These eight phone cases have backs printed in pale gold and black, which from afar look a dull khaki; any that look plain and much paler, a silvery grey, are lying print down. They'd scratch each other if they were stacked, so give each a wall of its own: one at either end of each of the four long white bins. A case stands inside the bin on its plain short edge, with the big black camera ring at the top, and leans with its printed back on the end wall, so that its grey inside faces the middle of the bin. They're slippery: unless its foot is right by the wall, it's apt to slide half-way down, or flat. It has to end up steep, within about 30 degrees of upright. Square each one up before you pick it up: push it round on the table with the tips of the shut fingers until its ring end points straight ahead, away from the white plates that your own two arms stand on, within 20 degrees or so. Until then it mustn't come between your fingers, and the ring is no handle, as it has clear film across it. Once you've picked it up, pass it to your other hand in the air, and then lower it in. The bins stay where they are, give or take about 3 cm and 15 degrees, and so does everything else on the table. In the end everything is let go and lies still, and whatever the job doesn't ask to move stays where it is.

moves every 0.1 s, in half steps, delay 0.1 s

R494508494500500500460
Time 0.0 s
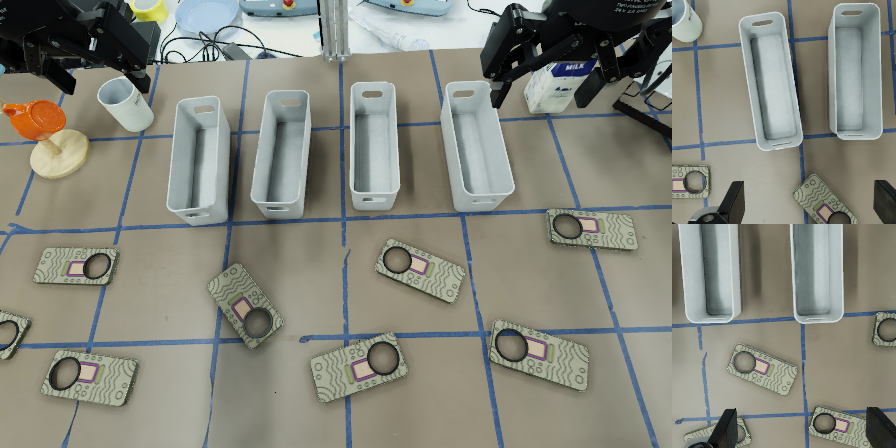C565 R549582321498600502600502496087 L429579332502599516600499495088

R488514488500500500460
R468534472500500500460
R450552458
R425580437500498500460
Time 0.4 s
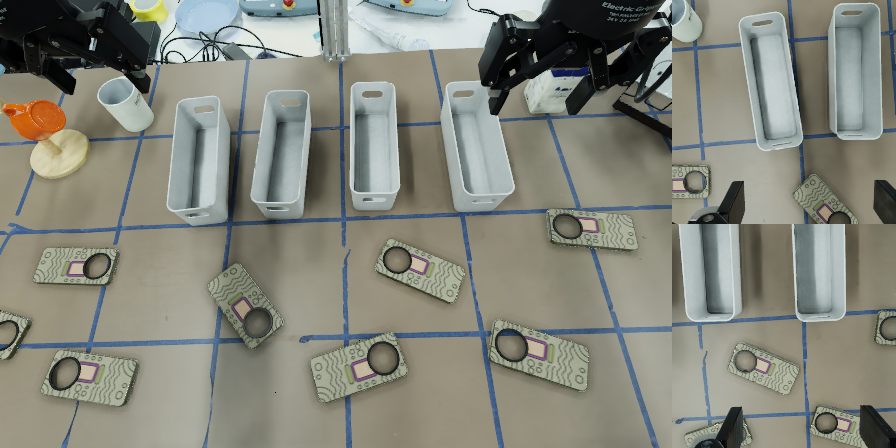C565 R547584319498600501600502496064 L429579332502599516600499495088

R405602419500498500460
R389622403500496498460
R377634393500496498460
R371640387500496498460
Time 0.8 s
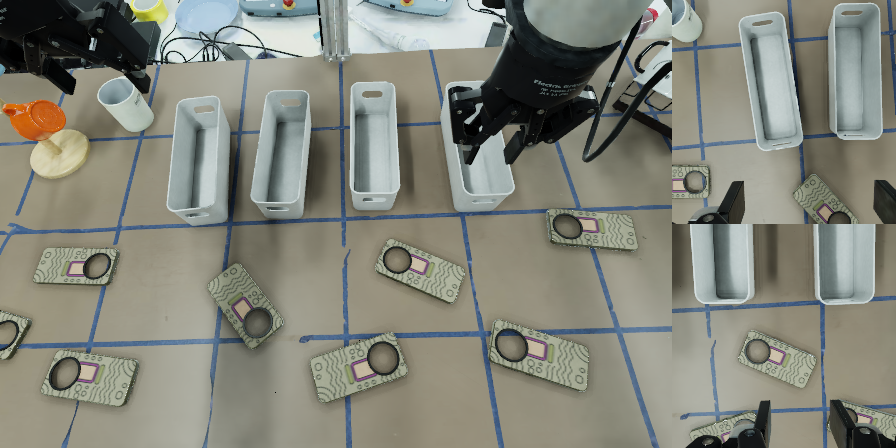C565 R537595311499600501600501497040 L429579332502599516600499495088

R369644385500498498465
R369644383500498500481
R367646381500498500492
R367646381500498500493
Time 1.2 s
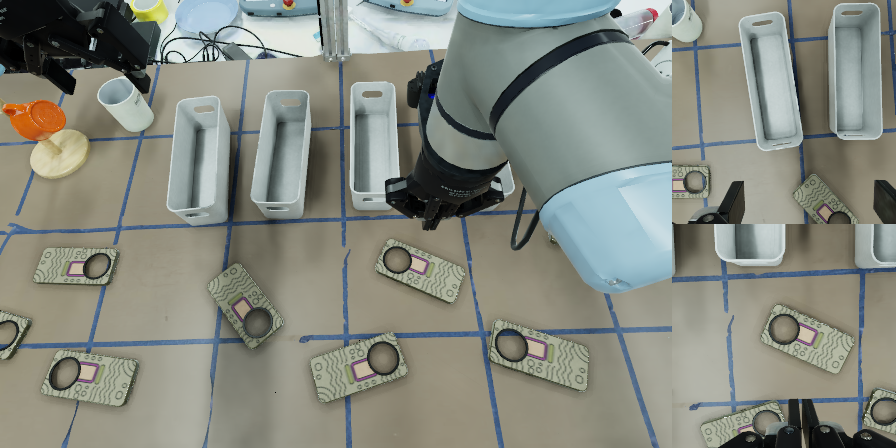C565 R521612298499600501600501498004 L429579332502599516600499495088

R367648381498496498500
R367648381
R367648381
R369646383
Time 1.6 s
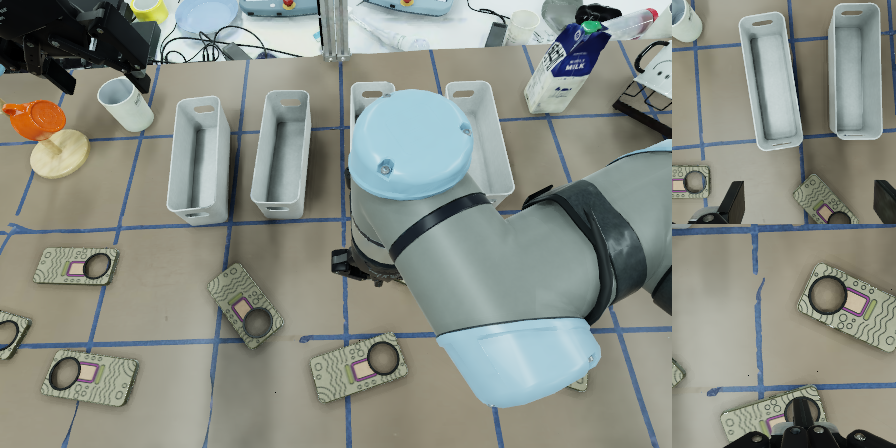C565 R505629284500600501600500499000 L429579332502599516600499495088

R371644383
R385630395500498500500
R397616405
R421590427
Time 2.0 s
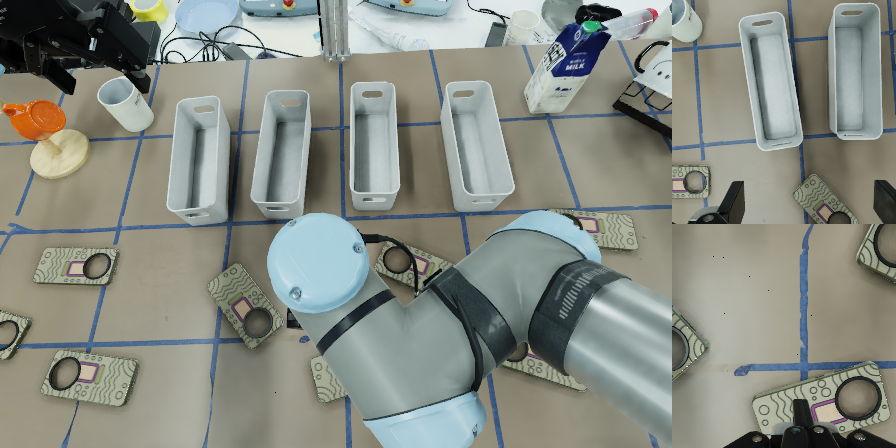C565 R490646271500600500600500500000 L429579332502599516600499495088

R439570445
R462546464
R478528478
R488514488
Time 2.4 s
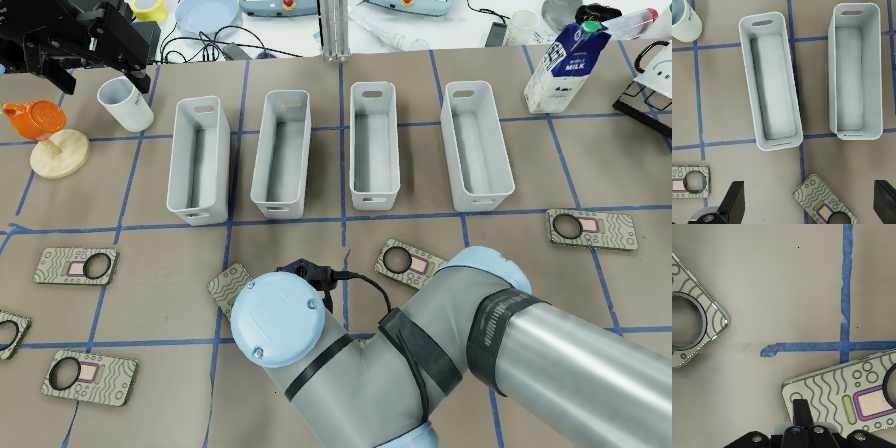C565 R481655263500600501600500501000 L429579332502599516600499495088

R494508492
R498504496
hold
hold
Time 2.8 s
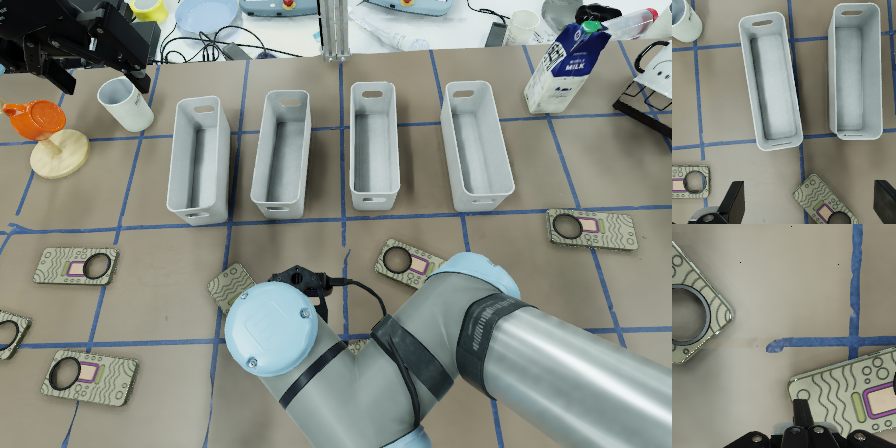C565 R480657262500600501600500501000 L429579332502599516600499495088

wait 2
R502504508500498500500
R502508516
R502528534
R502546548
R500568548
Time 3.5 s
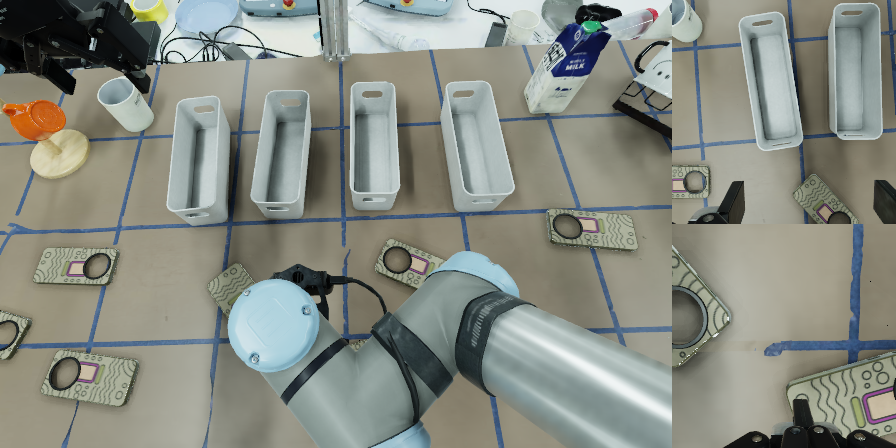C565 R481658264500600500600500501000 L429579332502599516600499495088

R500582544
R500578530
R500568518
R504548498
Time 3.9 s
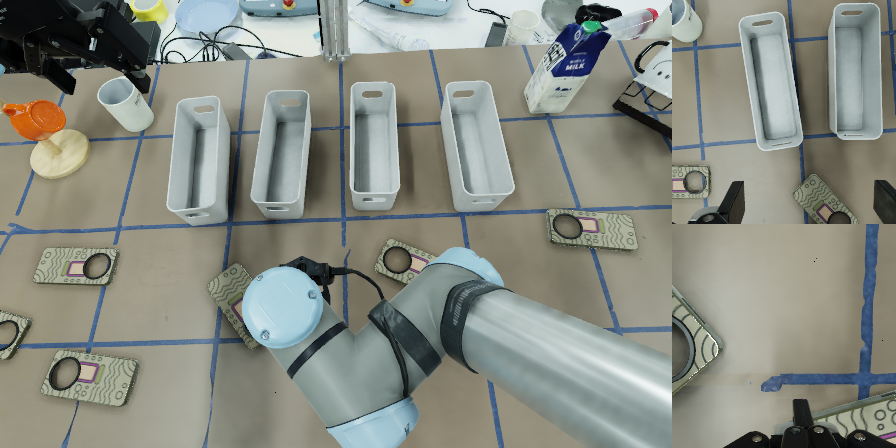C565 R481668269500600501600500502000 L429579332502599516600499495088

R504528482
R508516458
R509508440
R513502422
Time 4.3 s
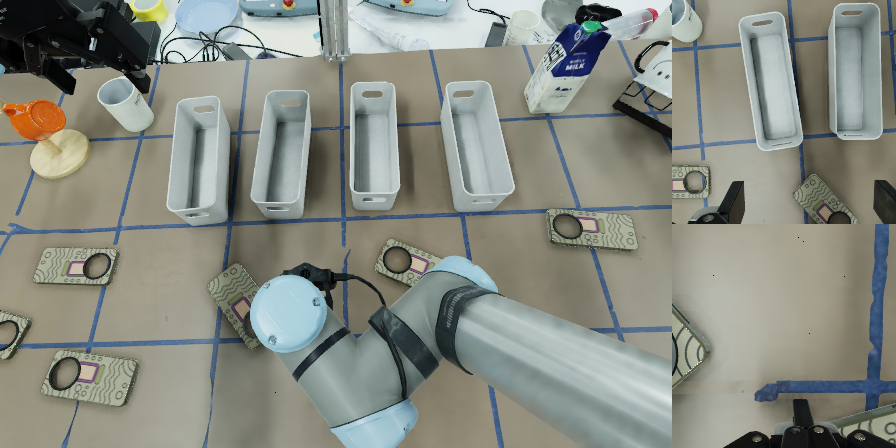C565 R482671267500600500600500502000 L429579332502599516600499495088

R515498410
R525498396
R535498384
R549498380
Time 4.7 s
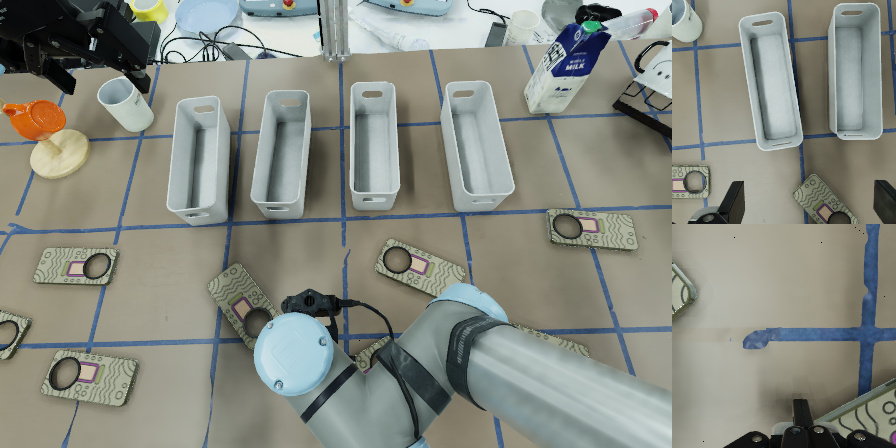C565 R484672255500600500600500502000 L429579332502599516600499495088

R561498379
R575498385
R587498391
R599498403
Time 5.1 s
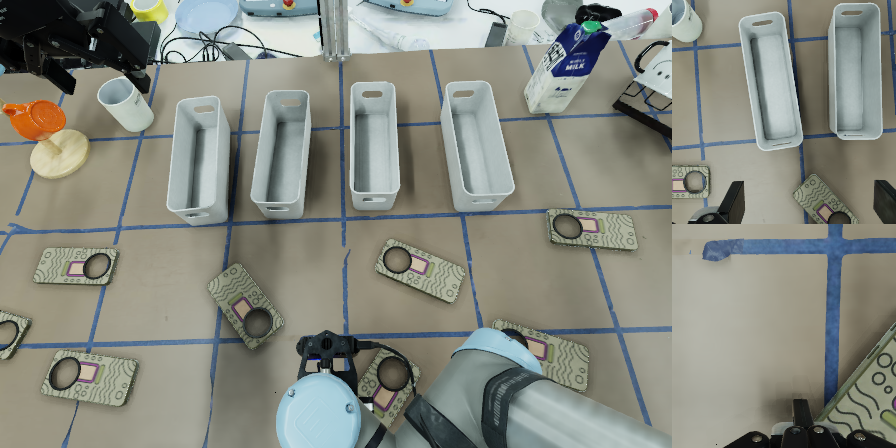C565 R491672242500600500600500502000 L429579332502599516600499495088

R607498411
R605498427
R601498443
R578496461
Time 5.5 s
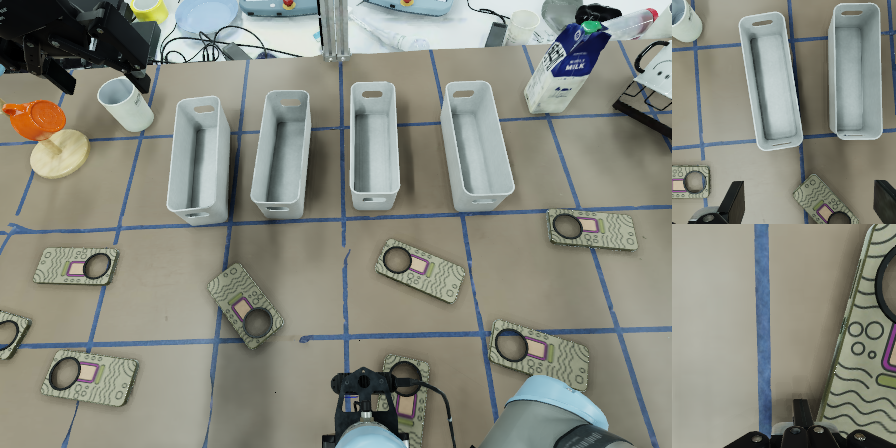C565 R504671230500600500600500502000 L429579332502599516600499495088

R554492473
R530470486
R516448494
R520444516498500500540
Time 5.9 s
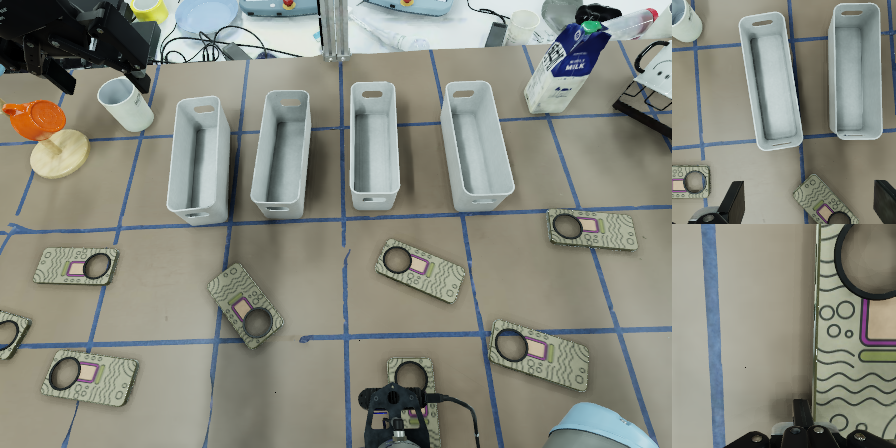C565 R510670228500600501600500502000 L429579332502599516600499495088

R528444536498500500540
R549462560500500500540
R565478579500500500540
R563490575500500500540
